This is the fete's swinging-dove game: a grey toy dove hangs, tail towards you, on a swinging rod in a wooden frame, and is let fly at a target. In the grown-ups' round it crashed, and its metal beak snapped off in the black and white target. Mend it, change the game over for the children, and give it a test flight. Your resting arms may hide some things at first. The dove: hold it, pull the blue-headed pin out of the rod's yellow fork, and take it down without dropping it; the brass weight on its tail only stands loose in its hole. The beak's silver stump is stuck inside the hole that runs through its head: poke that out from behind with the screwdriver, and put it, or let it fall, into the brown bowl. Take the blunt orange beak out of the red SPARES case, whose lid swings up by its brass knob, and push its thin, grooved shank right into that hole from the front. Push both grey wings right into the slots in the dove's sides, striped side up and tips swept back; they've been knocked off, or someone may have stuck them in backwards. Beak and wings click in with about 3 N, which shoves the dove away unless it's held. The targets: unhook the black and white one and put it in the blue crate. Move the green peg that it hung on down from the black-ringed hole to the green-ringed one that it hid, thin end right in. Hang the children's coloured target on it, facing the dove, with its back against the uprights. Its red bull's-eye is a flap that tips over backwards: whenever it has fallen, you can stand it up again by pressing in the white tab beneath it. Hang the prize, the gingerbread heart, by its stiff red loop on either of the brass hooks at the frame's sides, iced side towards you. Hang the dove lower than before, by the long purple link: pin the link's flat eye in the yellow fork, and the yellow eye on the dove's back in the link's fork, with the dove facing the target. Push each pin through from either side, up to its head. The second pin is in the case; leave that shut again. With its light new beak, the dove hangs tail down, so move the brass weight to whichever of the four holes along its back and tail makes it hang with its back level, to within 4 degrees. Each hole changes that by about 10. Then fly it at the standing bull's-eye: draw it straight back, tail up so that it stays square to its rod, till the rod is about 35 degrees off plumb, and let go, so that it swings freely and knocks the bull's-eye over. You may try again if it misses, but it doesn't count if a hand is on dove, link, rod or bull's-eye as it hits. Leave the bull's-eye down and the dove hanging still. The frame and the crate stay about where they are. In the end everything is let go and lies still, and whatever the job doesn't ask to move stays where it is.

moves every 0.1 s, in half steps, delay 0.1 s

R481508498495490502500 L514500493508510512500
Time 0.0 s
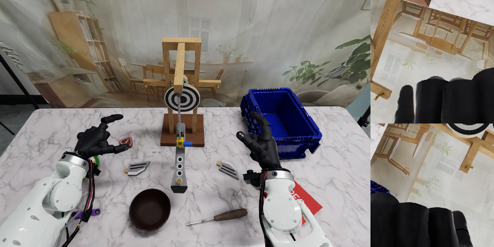C547 R543616349419477554449480416091e575612216 L445634358581548534469484594095e410610229

R464514497489482504500 L526500485515520524500
R452518499485476504478 L539502476522532538493
R448518499484472506478 L548502471529540548493
R446520498484472506474 L549502469532542551489
R446522498482472505483 L547502468532542551492
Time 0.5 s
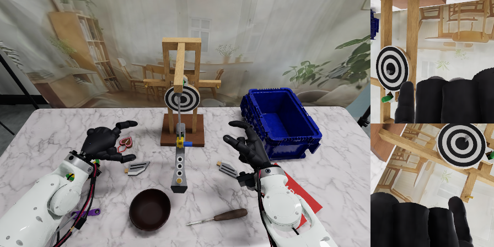C547 R532620348411478540468468411063e578612219 L454634352570566526503461592086e404607232

R440524497481468504479 L545502468532542551489
R435524498481466504486 L546498470532544551492
R442522498482470505500 L549496469530544551490
R452520500484474506500 L551494470533542550493
R475512502492486503500 L558494469533544550490
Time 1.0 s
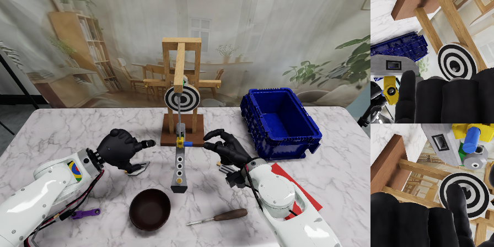C547 R516626346404478517495452413036e580612228 L466636344542587527557452567066e396600239

R494504504 L560494468532544551493
L567492468533544550494
L571494468533544550500
L580494468533544550500
L589492467533544550500
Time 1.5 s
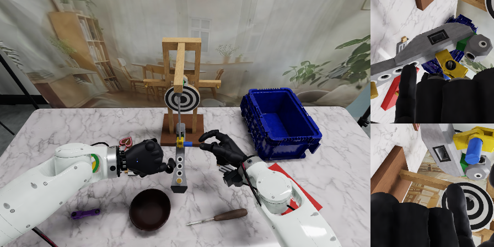C547 R514627347404477514499450414036e580612230 L482636336512589543594476524053e394595249

L583490471526536540500
L571490477520528529500
L538492488511516514500
L515494496503506503500
hold
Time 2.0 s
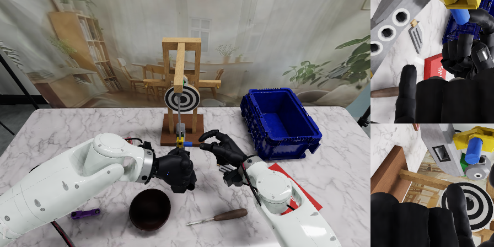C547 R514627347404477514499450413036e580612230 L497635330500582557600501498053e399595260

hold
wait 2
L501508513
L499518526
L500522530497500501493
L499522532497500501493
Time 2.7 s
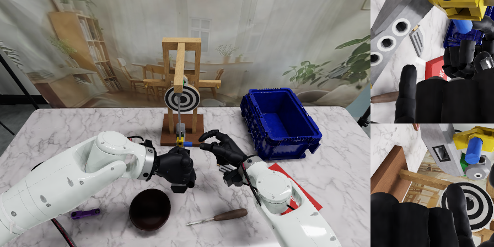C547 R514627347404477514499450413036e580612230 L497638333500582557600502498051e400595262

L499520532497500501494
L499522532
L500512520499502502460
L499504506500500500460
L502498501500500500474
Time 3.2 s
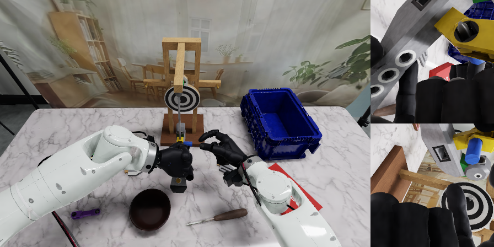C547 R514627347404477514499450413036e580612230 L496642340499583555600503498030e403594266

L502498501500500500474
L500498500500500500474
hold
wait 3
R487500501
R472500503
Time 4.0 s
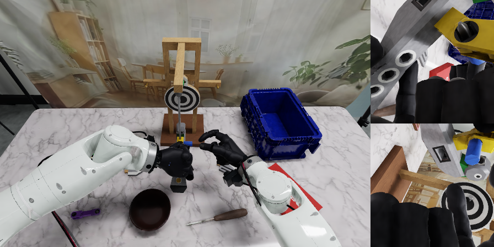C547 R514627347404478514499450413036e579612231 L496642340499583555600503498030e404594266

R463500503500498500494
R463500503501498498494
R465498504499498497495
R463498503
R477498503500500500473
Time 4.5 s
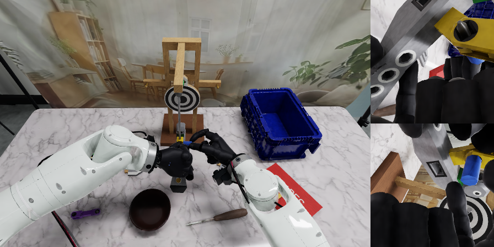C547 R506627348403479513499450413028e576614233 L496642340499583555600503498030e403594266

R491500500499500502474
R500502500499500502490
R500502500500500500490
R500502500500500500490
hold
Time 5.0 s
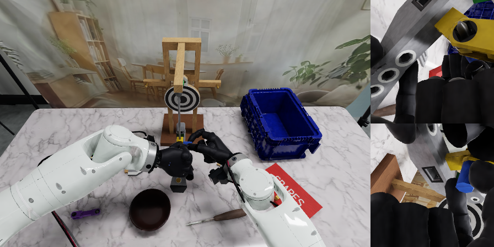C547 R504627348403479513499451413013e575614234 L496642340499583555600503498030e403594266

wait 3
R498500499 L500498500
L500496500
R512500499
R521500498
R527500499
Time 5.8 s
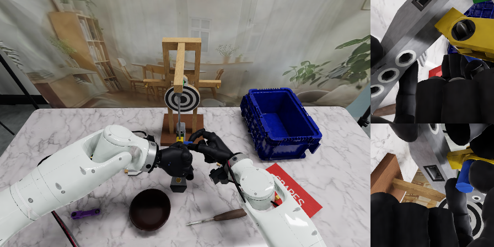C547 R505627348403479513499451413013e575614234 L496642340499583555600503498030e403594266

R526498496
R528498497
R525498498
R525498498
R526500496
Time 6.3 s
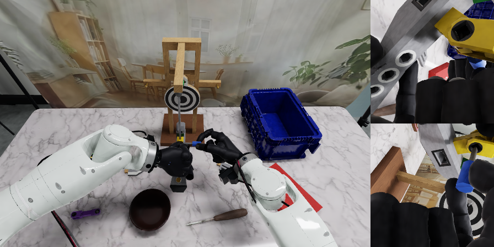C547 R512627348403479513499451413013e578613232 L496642340499583555600503498030e403594266

R516500498
R505500498
hold
hold
L500516500
L500534500
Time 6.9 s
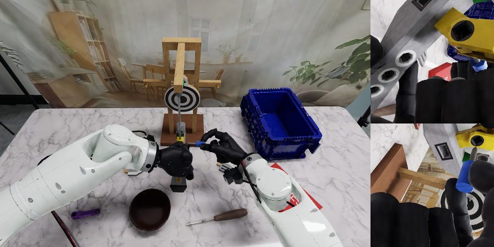C547 R514627348403479513499451413013e580612232 L496642340499583555600503498030e403594266

L500544496
L501546492
L478526481492496499490
L452508470486492498490
L425492462484486497490
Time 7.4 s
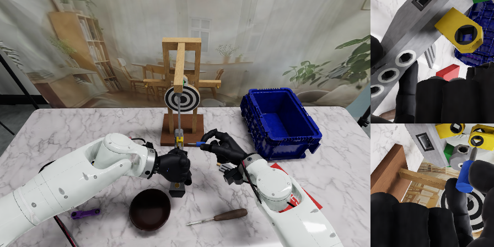C547 R514627348403479513499451413013e580612232 L493649338499585552600502500030e402595264

L411486454480482496490
L405496449477482497490
L402504450478482499490
L402518450478482499490
L405526449478482499490
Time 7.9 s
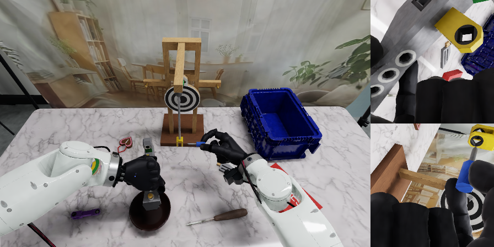C547 R514627348403479513499451413013e580612232 L471647327495594535599500515030e388588250

L409536449479482497490
L410542451479484497490
L410554451478484499490
L411560454478484499490
L430554460483486499490
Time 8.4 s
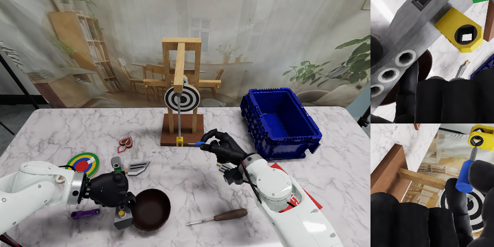C547 R514627348403479513499451413013e580612232 L449656315494598517596501530030e379580240

L445546471487490499490
L472524483494496499490
L488512492
L500504496
L500504496
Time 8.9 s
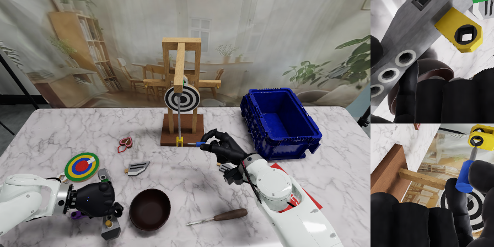C547 R514627348403479513499451413013e580612232 L440663311494599509594503535030e378578237

L500502496
L500502496
L500502496
L499504497
L499504497
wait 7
L502510501
L500520500
L500522500
L501516503
L501514503
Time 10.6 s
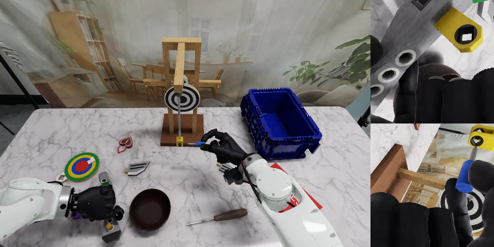C547 R514627348403479513499451413013e580612232 L440667310494599509594503535030e379580237

L501518503
L499520502
L501520503
L500510504
L497506501
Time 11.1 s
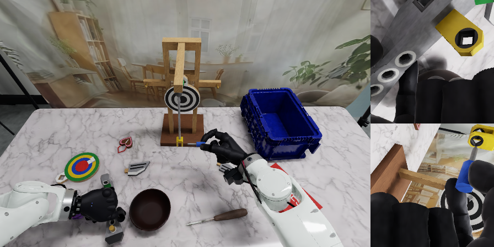C547 R514627348403479513499451413013e580612232 L440671310495599509594502535030e381582238

L496504500
L496504500
L500500500
hold
hold
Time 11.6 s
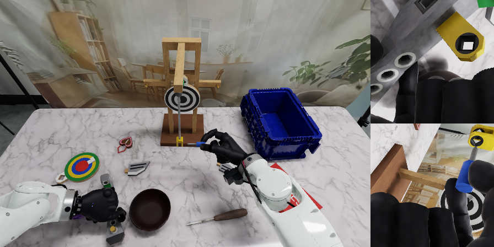C547 R514627348403479513499451413013e580612232 L440671310494599509594502535029e381583238

hold
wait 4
L500496500501500498506
L500494500
L500490500501500498518
L501488503501500498518
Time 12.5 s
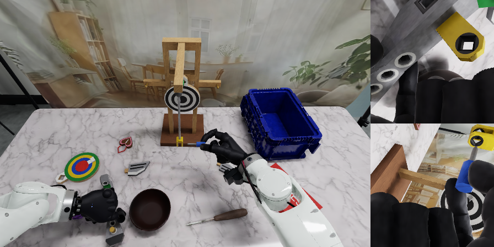C547 R514627348403479513499451413012e580612232 L440671309494599509594502535031e380581237

L503456497500500500509
L506424487
L481432489501476494500
L454458490497450488500
L439492484490436487500
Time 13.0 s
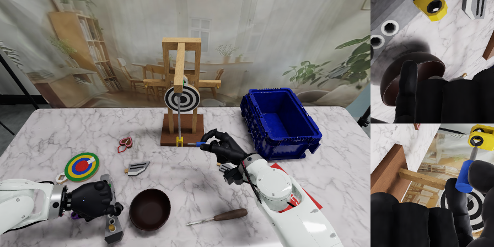C547 R514627348403479513499451413012e580612232 L439658309499600508588497548041e375572234

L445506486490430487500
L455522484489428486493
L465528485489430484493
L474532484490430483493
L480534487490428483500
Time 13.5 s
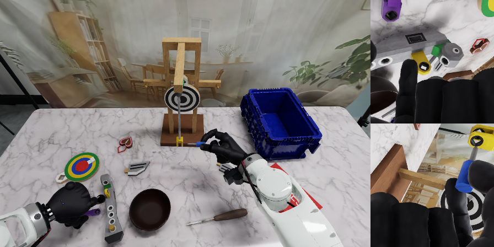C547 R514627348403479513499451413012e580612232 L426660308510599503538493592036e372562228

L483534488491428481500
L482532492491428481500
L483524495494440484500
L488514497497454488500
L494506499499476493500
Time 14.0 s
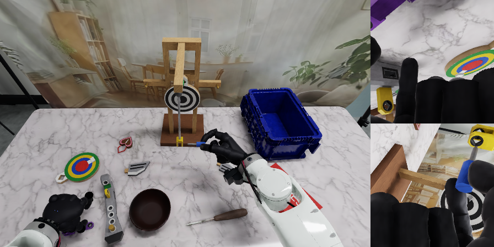C547 R514627348403479513499451413012e580612232 L420667306523597506477499597032e375571222

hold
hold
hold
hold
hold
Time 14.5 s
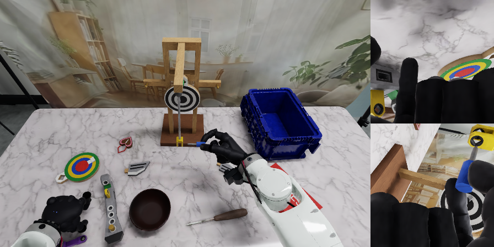C547 R514627348403479513499451413012e580612232 L419668306524597507471500596032e376572220

hold
L495498478499496502500
L490498454499494502500
L487502422498492499500
L480502402498488499500
L483506409497490501500
L489504427497492501500
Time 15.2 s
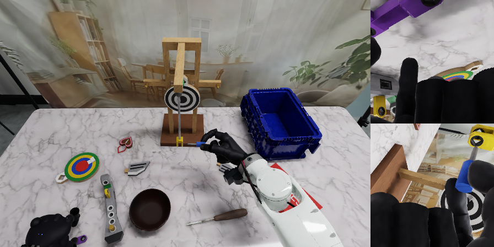C547 R514627348403479513499451413012e580612232 L416667291523597510462499593032e375566217

L495502463
L499502487
hold
hold
L501506507
L501516513500504500500
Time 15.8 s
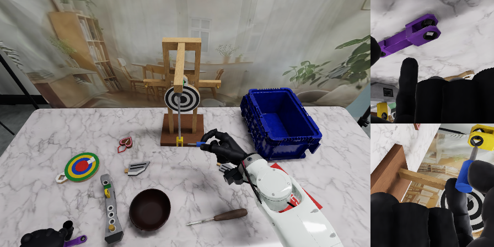C547 R514627348403479513499451413012e580612232 L414668284523597510459500591032e374565215

L500522515
L498518510
L501516507500502500493
L501518507500502500493
L500520511
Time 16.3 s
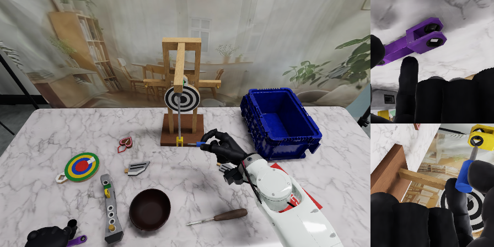C547 R514627348403479513499451413012e580612232 L415672287523597509462500592027e376569214

L500518511
L500510509502502501500
L502504505
L501504503e504506491
L499498502
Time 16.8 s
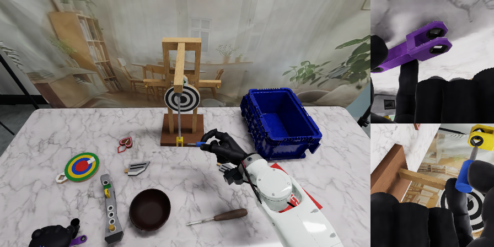C547 R514627348403479513499451413012e580612232 L415675288523597510463499593025e377572213

L496494500
L500500500
L500500500
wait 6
L500500500500500500489
L500502500500500500489
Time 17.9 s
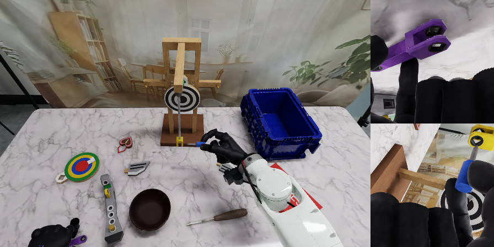C547 R514627348403479513499451413012e580612232 L415675288523597510462499593021e377572212

L500502500500500500484
L500504500500500500488
L500504500500500500491
L500502500500500500491
L501502498498500499491
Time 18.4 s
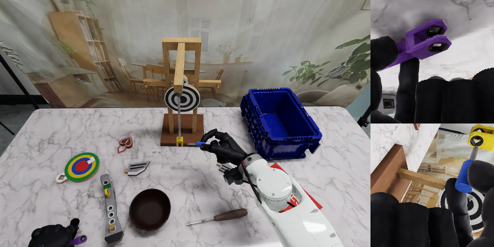C547 R514627348403479513499451413012e580612232 L415675289523597510462499593013e377571213

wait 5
L499484497
L499466497
L512446512502500495491
L527438518501500487491
L557446539500500470491
L580458555501500454491
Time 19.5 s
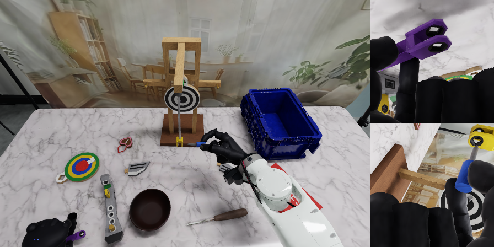C547 R514627348403479513499451413012e580612232 L419665290532595508461505592013e374565216

L586458567503496449491
L585456569502496446491
L586456567502496446491
L581456569504494447491e534572482
L584458568502494446491e543580486
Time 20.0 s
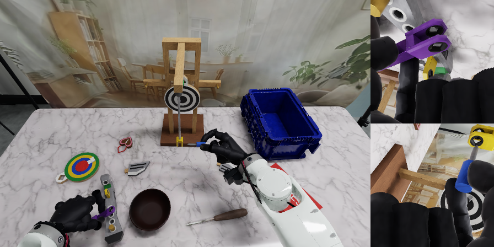C547 R514627348403479513499451413012e580612232 L442655304572569508467525591013e378574215

L584460568500494445491
L584462568501494448491
L586466567501494448491
L588468568501496448491
L588472568500496450491
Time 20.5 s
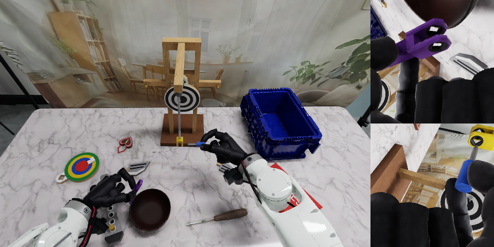C547 R514627348403479513499451413012e580612232 L464646320596527510479540589013e392594216

L590476568500496452491
L592480569499496453491
L591484571498496455491
L592488569500496456491
L575492557500496465491
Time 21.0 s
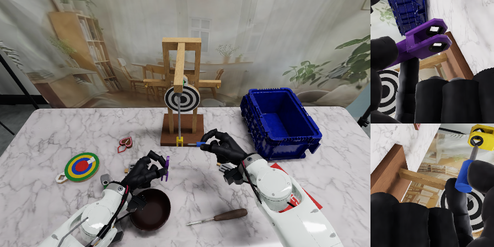C547 R514627348403479513499451413012e580612232 L487641336598484513496547588013e411611226

L558498546499498473491
L530498526499498487491
L511500509
hold
hold
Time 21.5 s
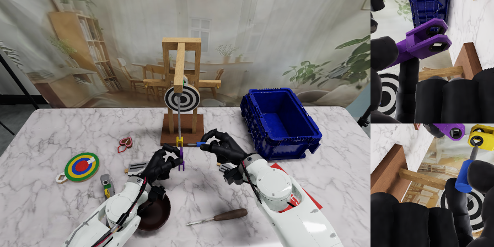C547 R514627348403479513499451413012e580612232 L497640343594469515502547588013e423615233

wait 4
L497496501
L495492502501502498491
L495488502
L492488503
L495484502
L496484500
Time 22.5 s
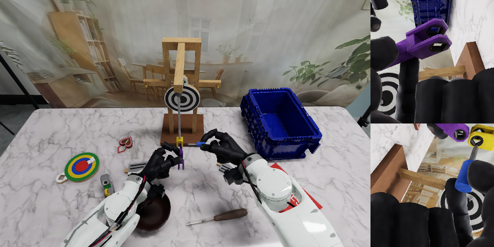C547 R514627348403479513499451413012e580612232 L497639344594468514503547588013e423615233

L498484499
L500500500500500500492
L500500500
hold
hold
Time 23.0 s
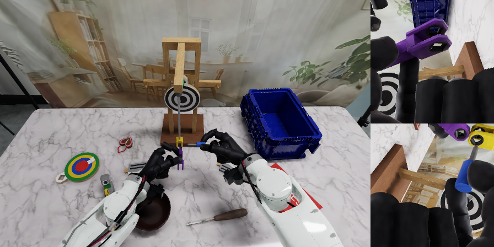C547 R514627348403479513499451413012e580612232 L496639344594469514503548588013e422615233

hold
L500508500
L500518500503502497492
L500514500
L500508500
L500500500
hold
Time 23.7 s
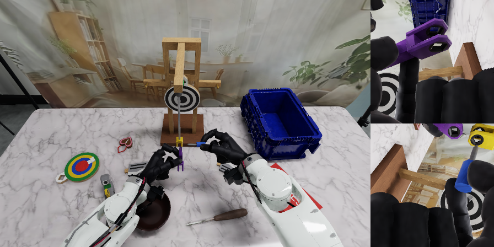C547 R514627348403479513499451413012e580612232 L496641344594468513504547588013e423615234

hold
L500494500
L500490500
L500486500
L498488499501500498492
L498486499
L498484499
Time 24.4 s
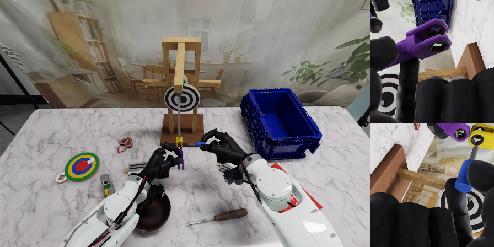C547 R514627348403479513499451413012e580612232 L497639343594468512504546588013e423615234

L497484501
L500500500500500500492
hold
hold
hold
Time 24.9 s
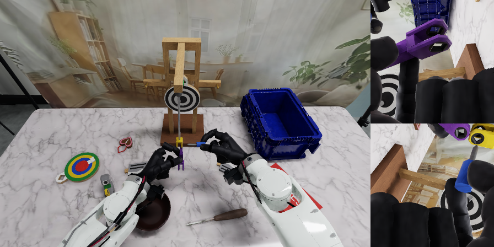C547 R514627348403479513499451413012e580612232 L497639343594468513504547588013e422615233

hold
L499508502
L497518503503498497492
L497516501
L500510500
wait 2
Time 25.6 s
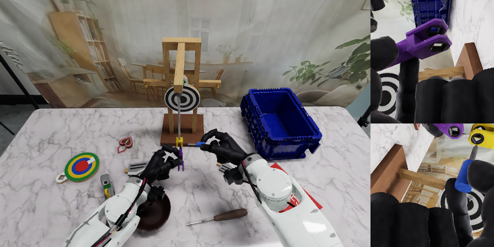C547 R514627348403479513499451413012e580612232 L497641343593467513504546589012e423615234

hold
L498496499
L499490497497502501492
L499488497
L496488498
L496488498
L496484498
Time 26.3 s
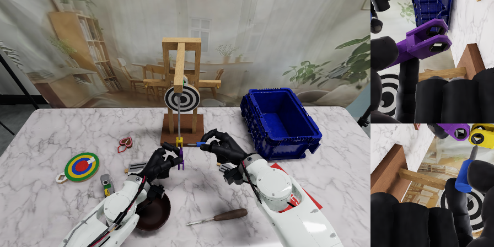C547 R514627348403479513499451413012e580612232 L497639343594468512504547588012e422615233

L498484499
L500500500500500500492
L500500500
hold
hold
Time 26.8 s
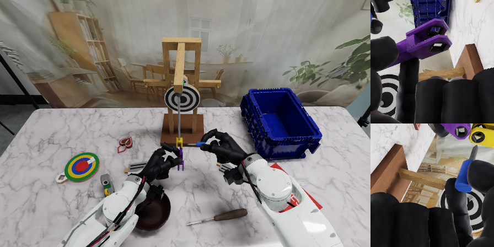C547 R514627348403479513499451413012e580612232 L497639343594468513504548588012e422615233

hold
L499508502
L497518501502500496492
L497516501
L500508500
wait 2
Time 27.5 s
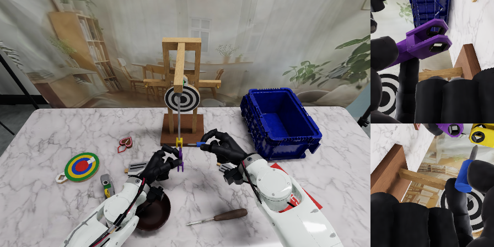C547 R514627348403479513499451413012e580612232 L496641343594467512505547588012e423615233

L497496503
L494490504
L492488503
L490488502
L493488501
L496488500
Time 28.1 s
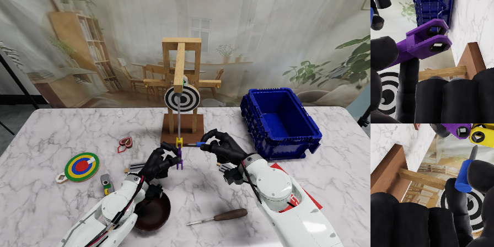C547 R514627348403479513499451413012e580612232 L496638344593467512505547588012e422615233

L496492498
L496492498
L496492498
L496492500
L496492500
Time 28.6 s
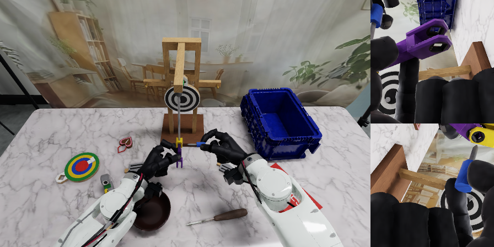C547 R514627348403479513499451413012e580612232 L495635344594467512505547588012e421615233

L496490498
L498492499
hold
L496502500
L496502500
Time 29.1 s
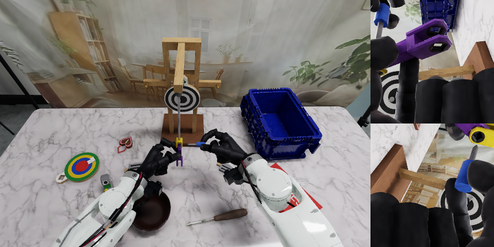C547 R514627348403479513499451413012e580612232 L496633344594467512505547588012e420615233

L496502500
hold
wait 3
R494498499500502496492
R488496497499504493492
R484494493499504493492
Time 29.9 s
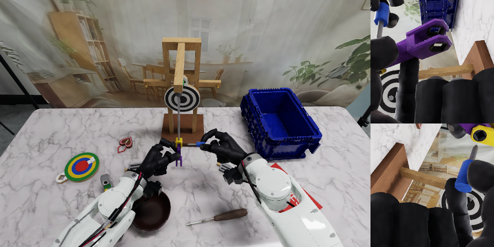C547 R514627348403481514497450413012e580612232 L495634344594467512505547588012e420615232

R482496492500506491492
R480498496
R477498497
R480500500
R479498502
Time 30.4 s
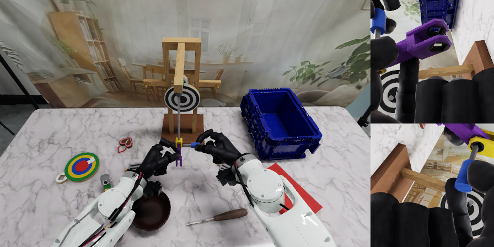C547 R510626347403486517492450414012e578613231 L495634344594467512505547588012e420615232

R479498502
R480500500
R478502499
R477502498
R477502498
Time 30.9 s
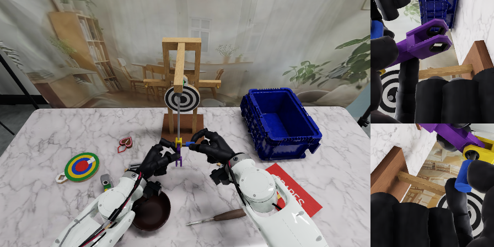C547 R505626347403486518492451413012e576614231 L495634343594467512505547588012e420615232

R477502498
R486502498
R492502499
R496502498
R496502498
